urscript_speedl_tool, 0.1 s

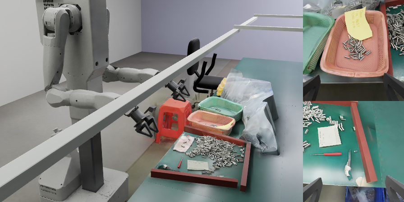R 10 678 1384, 69 62 -37, -36 -15 -92, 89. L 235 670 1903, 77 59 -25, -41 14 -90, 89. Base. Camera 873, 0 34 94, 100 0 0

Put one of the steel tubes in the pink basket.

speedl(in_tool([0.000, 0.000, 0.000, 0.00, 0.00, 0.00]), a=5) # right
rq_move(2) # right
speedl(in_tool([0.000, 0.000, 0.000, 0.00, 0.00, 0.00]), a=5) # left
rq_move(3) # left
set_base([0.050, -0.011, -0.01])
